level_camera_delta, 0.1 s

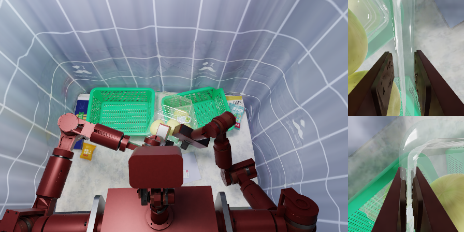R 51 1036 275, -35 93 12, -87 -37 33, 3. L -31 1034 269, 11 96 27, -33 29 -90, 16. Camera 1187, 2 94 35, 100 -2 0

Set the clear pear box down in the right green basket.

R499498500501500501497 L500500500500500500506
